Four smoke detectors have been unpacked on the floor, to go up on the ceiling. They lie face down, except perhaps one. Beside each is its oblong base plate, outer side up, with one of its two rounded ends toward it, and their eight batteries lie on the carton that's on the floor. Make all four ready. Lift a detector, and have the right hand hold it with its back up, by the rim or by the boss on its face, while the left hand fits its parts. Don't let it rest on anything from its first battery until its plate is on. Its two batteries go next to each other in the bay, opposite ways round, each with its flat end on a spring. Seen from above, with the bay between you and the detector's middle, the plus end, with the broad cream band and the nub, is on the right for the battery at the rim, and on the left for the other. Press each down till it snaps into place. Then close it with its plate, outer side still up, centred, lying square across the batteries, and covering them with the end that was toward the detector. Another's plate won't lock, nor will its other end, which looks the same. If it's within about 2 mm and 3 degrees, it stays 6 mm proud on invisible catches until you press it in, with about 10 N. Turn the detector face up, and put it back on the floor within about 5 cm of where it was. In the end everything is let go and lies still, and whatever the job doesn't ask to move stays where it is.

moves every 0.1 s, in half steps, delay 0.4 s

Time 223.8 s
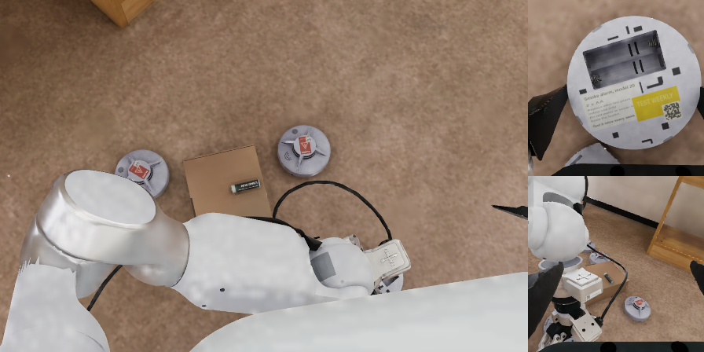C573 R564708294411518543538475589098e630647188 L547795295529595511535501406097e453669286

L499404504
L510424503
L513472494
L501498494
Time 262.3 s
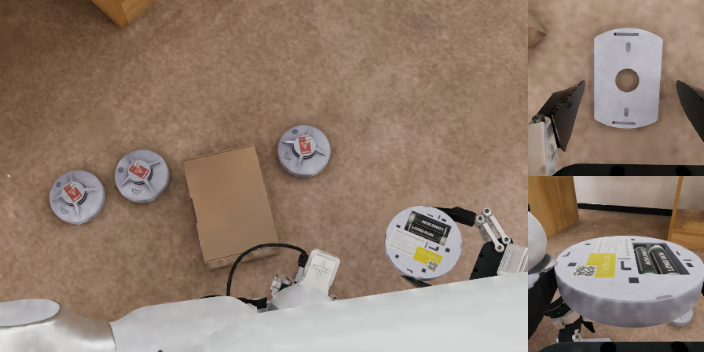C573 R547719297411517543544501590097e624659190 L520796291511597524592499460078e432688255

L499502496500502500460
L496502497500502502460
L496502497500500502460
L496502497500500502460
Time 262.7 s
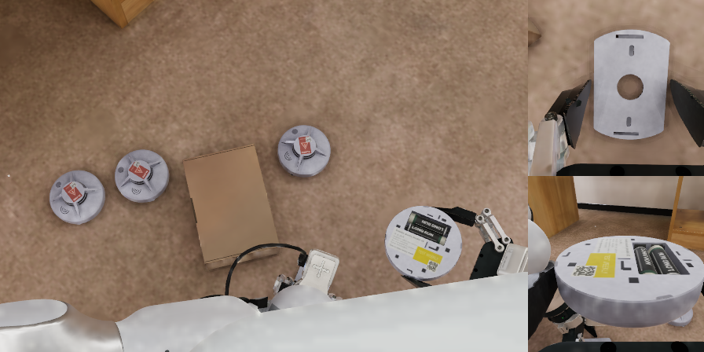C573 R547719297411517543544501590097e624659190 L520799291511596524592500461068e433688255

hold
hold
L498454500
L498406500
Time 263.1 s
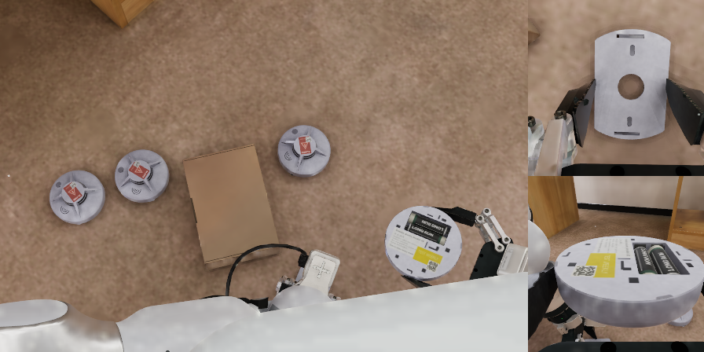C573 R547719297411517543544501590097e624659190 L520799291510596524592500460060e433688255

L509424507
L514468504
hold
hold
hold
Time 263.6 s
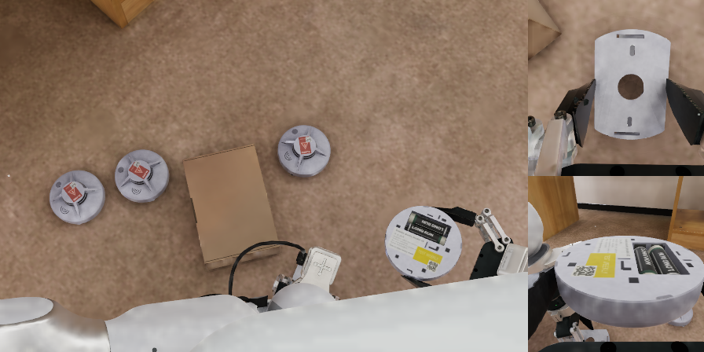C573 R547719297411517543544501590097e624659190 L519790291509597524592501460060e430687256

L488470498500500498490
L480442497499500496490
L480428501
L493452503
L480464497501500496490
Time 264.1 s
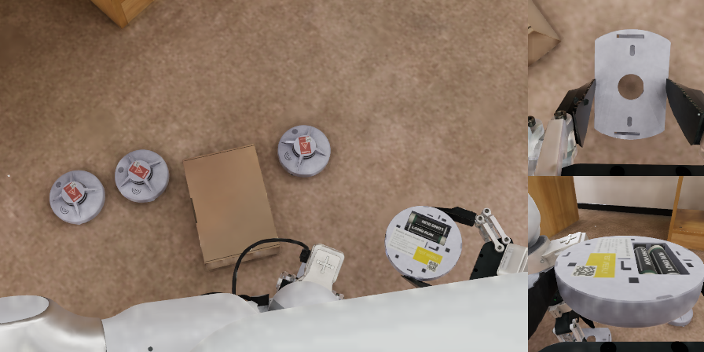C573 R547719297411517543544501590097e624659190 L520787290510597524592501460060e428686256

L455462493e447462504
Re489508494 L444454494501498496490e437452503
Re489508494 L473466494
R478516509 L487458494
